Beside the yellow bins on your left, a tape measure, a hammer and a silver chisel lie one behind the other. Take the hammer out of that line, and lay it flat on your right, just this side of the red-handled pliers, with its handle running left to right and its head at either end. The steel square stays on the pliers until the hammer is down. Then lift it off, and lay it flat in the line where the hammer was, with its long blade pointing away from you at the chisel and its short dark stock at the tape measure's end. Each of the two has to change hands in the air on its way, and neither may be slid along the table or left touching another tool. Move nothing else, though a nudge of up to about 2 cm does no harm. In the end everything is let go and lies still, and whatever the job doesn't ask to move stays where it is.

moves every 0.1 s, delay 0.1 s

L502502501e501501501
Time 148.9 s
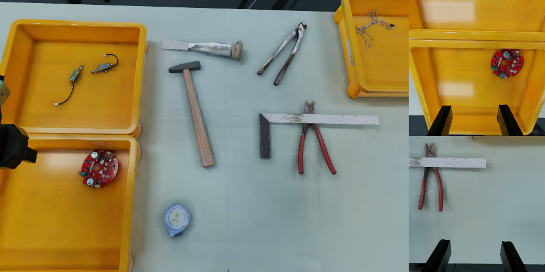C573 R611607268501599515600499496054e617567200 L420614269498600497600502501053e398565213

L507506505500497500500e504505505
L516512511501494499500e509511511
L525517516502493499500e513515517
L533521521502493500500e518517523
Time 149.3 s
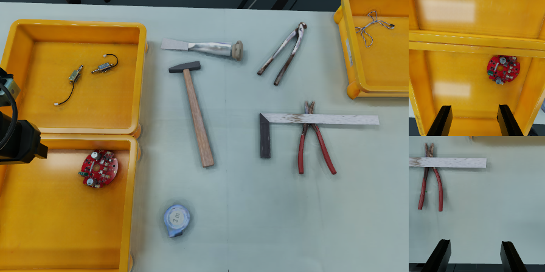C573 R611607268501599515600499496054e617567200 L425617272498600498600502508053e400568217

L542522525502493501500e523519529
L550521527504493501500e527518533
L556519529506494502500e530516534
L560515530507495503500e534513537
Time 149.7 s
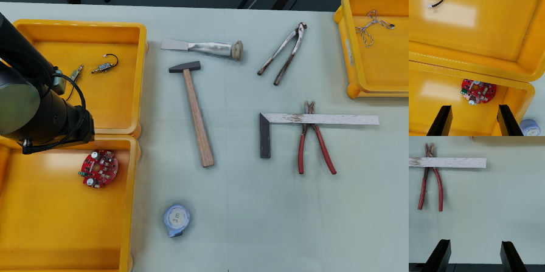C573 R611607268501599515600499496054e617567200 L442626283496600503598503520053e410575228

L564510531510497504500e537509539
L566504531513499504500e539505538
L565499529515500504500e539501536
L562494527517501505500e539497534
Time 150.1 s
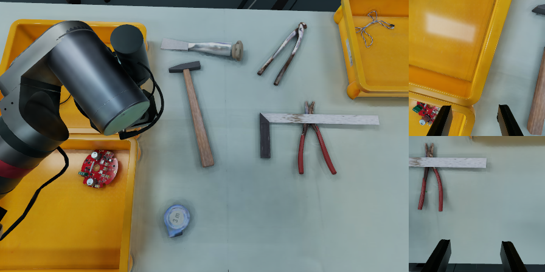C573 R611607268501599515600499496054e617567200 L468630295489598519596505527053e425578243

L558490524518503504500e537494530
L553487521518504503500e534492525
L546486518517503502500e530491521
L538486514515503501500e524491517
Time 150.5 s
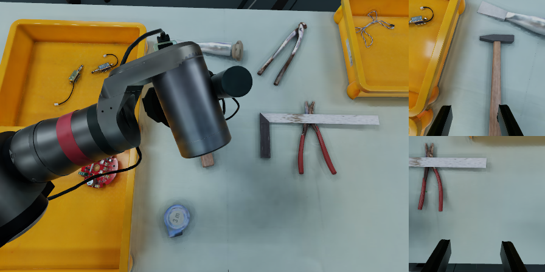C573 R611607268501599515600499496054e617567200 L491626305485589544596503527053e440576255

L527488510511503501500e517493511
L516493505506502500500e510496506
L507498502e503498502
hold
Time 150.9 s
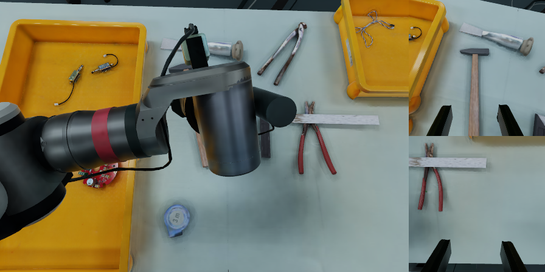C573 R611607268501599515600499496054e617567200 L501622309486582555597500524053e446574259

hold
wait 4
R498501500500502500500 L500503499500501500492
R496502501499504501500 L500507498500501500492
R492503501498504501500e509489502 L499511496500500501495
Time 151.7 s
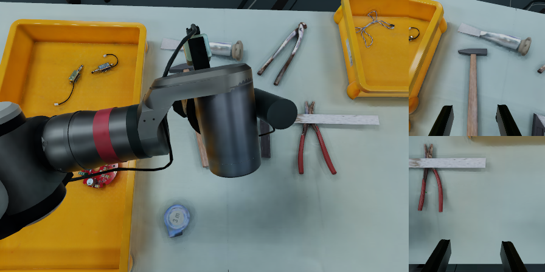C573 R610607269501599514600500494054e618567200 L502623309487582556597500523049e447574259

R490503502498505501500e512485502 L499513496
R490504501498505501500 L500514495
R488505502499505501500 L499514495
R487504502499505501500e508490505 L500514495
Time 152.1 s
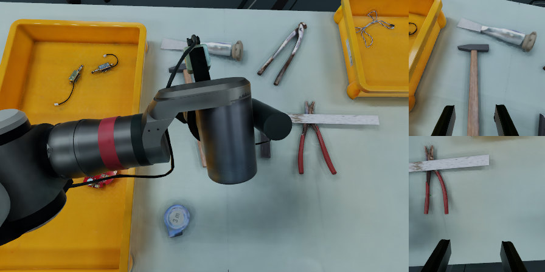C573 R606609269501599512599501486054e620564202 L501628307486582556597500523046e447575258

R487504502499505501500e511485506 L500514496e499500499
R489505501498505500500 L500514496e499500500
R487505502498505501500 L499513496
R487504502499505501500e507491509 L499513496
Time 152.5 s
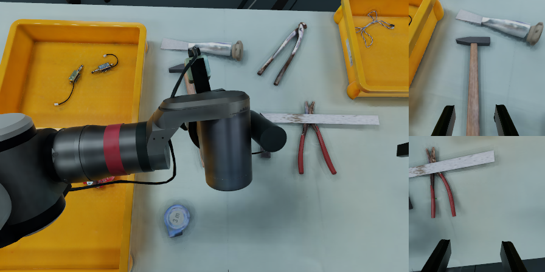C573 R601611270500600510597502477054e622561205 L502633306486582556597500523046e447576257

R487505502499506501500e510486509 L500514495
R489505501498505501500 L499514495
R488504502498505501500 L499514495
R487504502498505501500e505492512 L500514495500501500500
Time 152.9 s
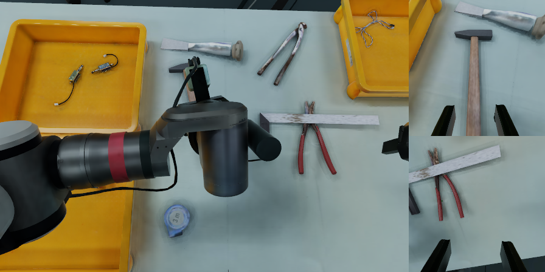C573 R596613271499600508595503469054e624559209 L502639304486582556597500523046e447578255

R487505503499505501500e507488512 L500513495
R489505502499505501500 L499514496
R488505502498506501500 L500514496
R488505503498506501500e503493513 L500514496
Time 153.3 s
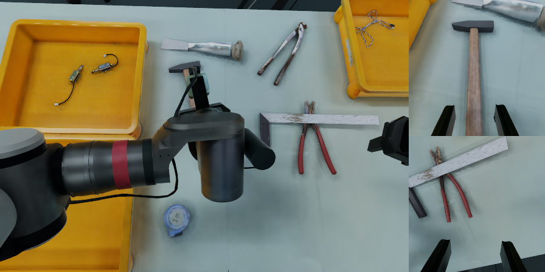C573 R591615272498600506592504461054e625557213 L502644303487581557597500522046e448579253

R487504503499505501500e505489513 L500514497
R489504502499505501500 L499514498
R488505502499505501500 L499514499
R488505503498506501500e499498512 L499512499
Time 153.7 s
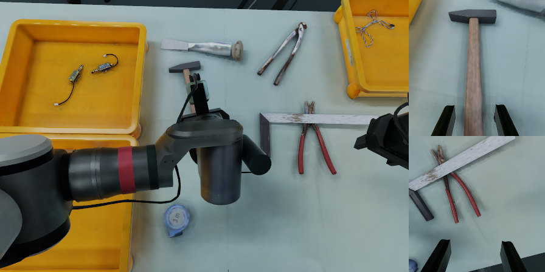C573 R585616273497600504588505453054e625556218 L502650302487581557597500522046e449580252

R487505503498506501500e501495514 L499510499
R489504503499505501500 L500506499499500500460
R488504502499505501500 L500502499499500500460
R487505502499506501500 L500501499500500500469
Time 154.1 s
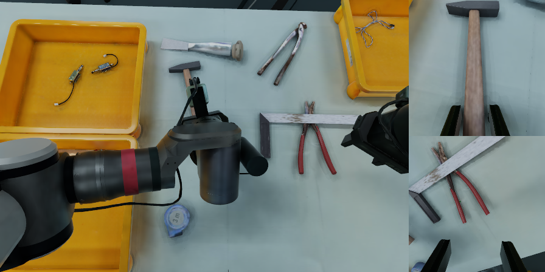C573 R580618274495600502583505445054e624557223 L502653302487582556597500522028e450581251

R487505502498506501500e498499512 L500500499500500500476
R487505502498506502500e500495513 L500500499500500500476e499497505
R489504503499505501500 L500500499500500500476e499496505
R488504503499505501500 L499497500
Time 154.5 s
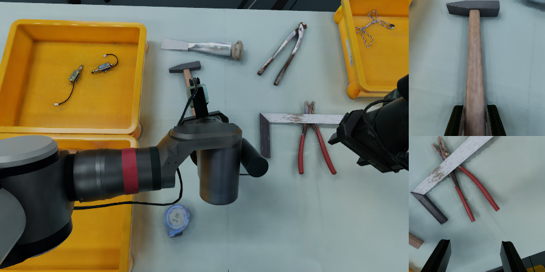C573 R575620274493600500578505438054e623558227 L502653302487582556597500522025e450580252

R487505503499506501500 L499494500
R488505502498506501500e496501510 L500489500500501500490
R487505502498505501500e497499511 L501485501500502500490
R488504503499505501500 L502484500501508500490
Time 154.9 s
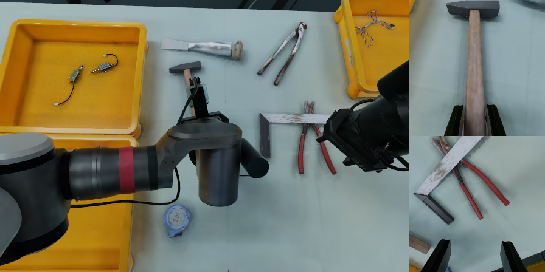C573 R569622275492600499572505431054e620560230 L502650301487582556598501521025e448580253

R487505503499506501500 L503486497501513499490
R488505503499506501500 L504490494500516499490
R487505502498505501500e495501509 L504491493500518500490
R487505502498506501500e496499510 L504492493501518500490
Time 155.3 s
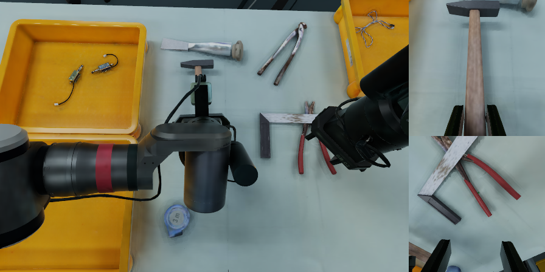C573 R564624276490599498566505425054e617563233 L503645299499582557600500501025e441577254

R488504503499506501500 L504494493500518500490
R487504502499505502500 L504494493500519500490
R487505502499505502500 L503493493501518500490
R488505503498506501500 L503494492500518500490
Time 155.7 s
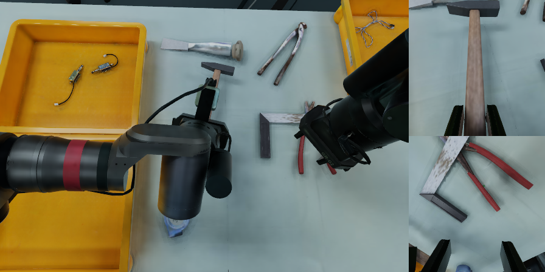C573 R559626277488599496559504419054e615564236 L505643296515582555596500473025e433573257

R487505503498506501500e494502509 L504494492500518500490
R487504503499506501500e495500509 L503493493500518500490
R488504502499505501500 L504493492500519500490
R488505502499505501500 L504492492500517500490
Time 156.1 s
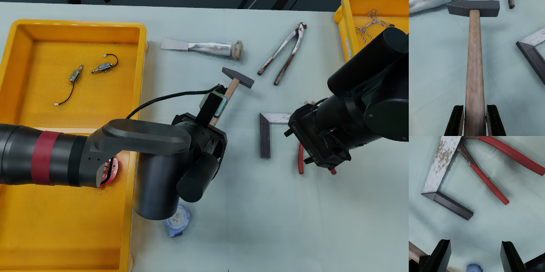C573 R554628278486599495552503414054e612566239 L507641292530582549585500447025e427567259

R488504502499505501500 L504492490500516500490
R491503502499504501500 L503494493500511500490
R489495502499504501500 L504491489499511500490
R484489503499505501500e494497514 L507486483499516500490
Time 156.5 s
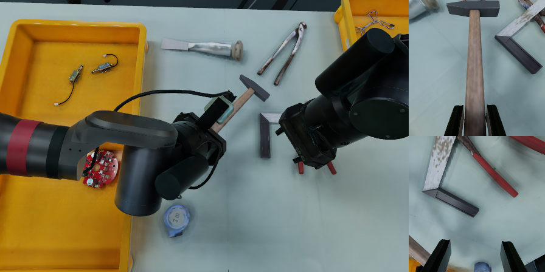C573 R550629279484599495545503411054e609568240 L509638288540582542571500430025e423561262

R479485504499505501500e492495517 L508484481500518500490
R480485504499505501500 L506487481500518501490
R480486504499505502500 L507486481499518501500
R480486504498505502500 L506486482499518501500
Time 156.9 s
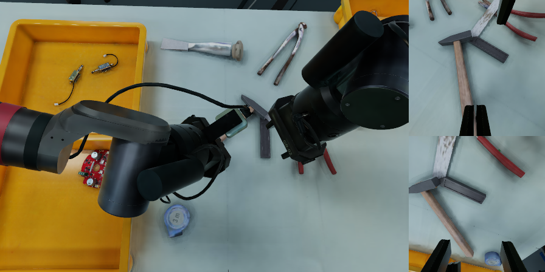C573 R542624280482598494537501407054e605567245 L514631280550581529550501413000e422554265

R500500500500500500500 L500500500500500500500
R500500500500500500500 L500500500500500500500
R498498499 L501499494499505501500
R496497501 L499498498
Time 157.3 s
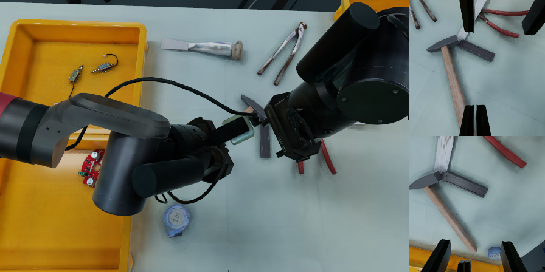C573 R539622281481598494535501406054e604568247 L516629278553581524540501408000e422551267

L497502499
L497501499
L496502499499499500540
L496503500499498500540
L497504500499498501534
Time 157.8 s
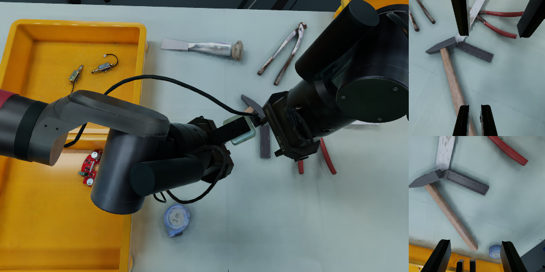C573 R539622281481598494535501406054e603568247 L516629278554581524540501408021e422550268

L497503501500499501515
L497503501500499500505
L497503501
L497503501
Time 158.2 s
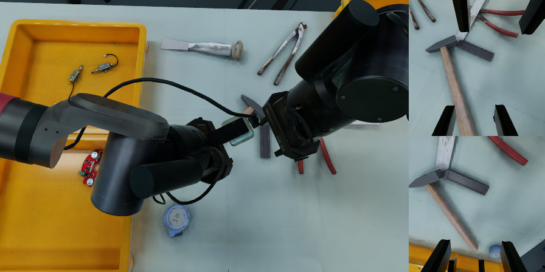C573 R539622281481598494535501406054e603568247 L515630278553581524540501408045e422551267

L497503501
L497503501499498501500
L497503501
L497503501
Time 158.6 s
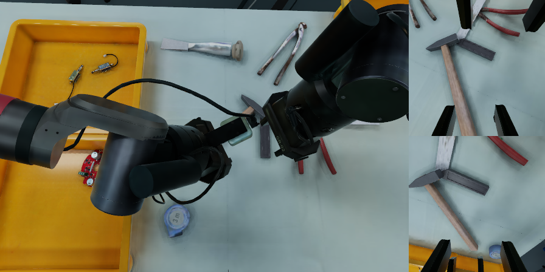C573 R539622281481598494535501406054e603568247 L515630278553581525541501409045e422551267

L497504501
L497504501
L497503501499498500500
L497503500
